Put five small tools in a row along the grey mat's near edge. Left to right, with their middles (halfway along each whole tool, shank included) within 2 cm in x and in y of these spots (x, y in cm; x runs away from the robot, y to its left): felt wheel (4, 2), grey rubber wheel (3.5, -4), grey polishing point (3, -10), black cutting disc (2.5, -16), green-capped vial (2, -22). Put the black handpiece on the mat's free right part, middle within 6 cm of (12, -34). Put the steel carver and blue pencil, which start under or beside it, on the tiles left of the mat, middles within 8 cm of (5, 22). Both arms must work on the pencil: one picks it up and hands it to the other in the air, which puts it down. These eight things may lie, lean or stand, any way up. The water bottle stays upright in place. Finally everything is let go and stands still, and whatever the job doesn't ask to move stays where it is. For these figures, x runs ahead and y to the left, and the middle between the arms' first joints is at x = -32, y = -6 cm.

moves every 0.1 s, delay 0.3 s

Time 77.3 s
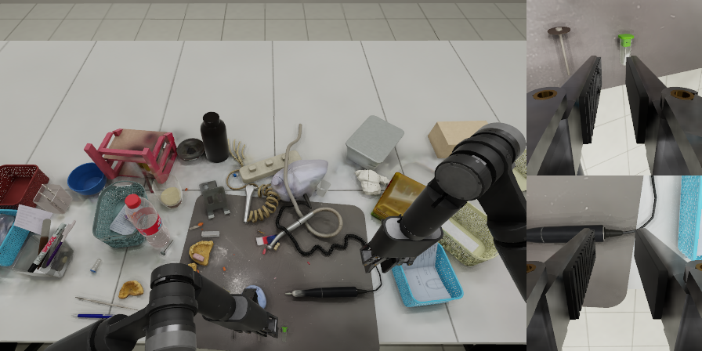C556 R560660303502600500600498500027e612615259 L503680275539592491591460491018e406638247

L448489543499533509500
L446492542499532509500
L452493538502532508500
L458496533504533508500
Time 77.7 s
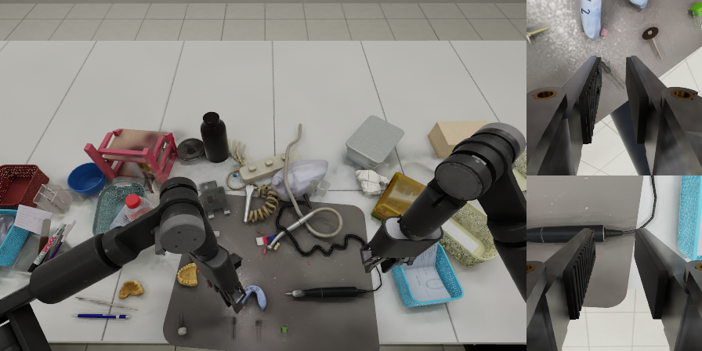C556 R560660303502600500600498500027e612615259 L481677290513595471573471439018e403614269

L461498530505535508500
L460498530507536508500
L459500530507537507500e493510500
L458502530506538507500e483523498
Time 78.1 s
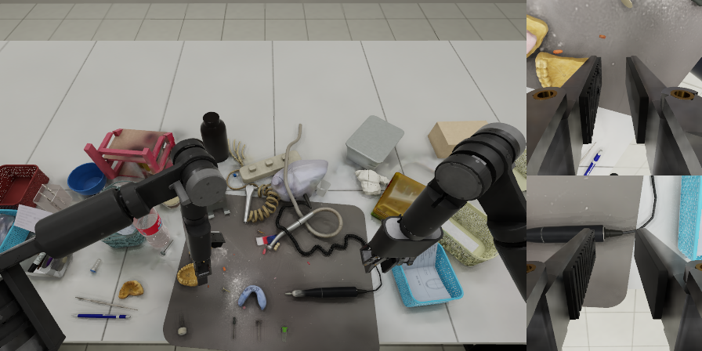C556 R560660303502600500600498500027e612615259 L461675304488595473535478409018e407597276

L466506522504533506500
L468505520504528505500
L475503515503518503500e479521498
L485503508502509502500e490521494
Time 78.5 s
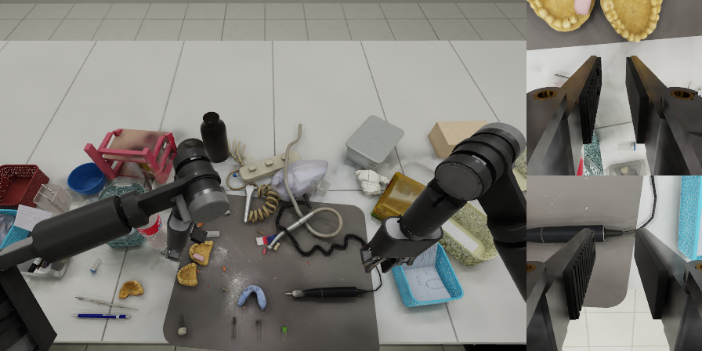C556 R560660303502600500600498500027e612615259 L445675316469595495482489402018e404597277

L495504502501504500500
hold
hold
hold
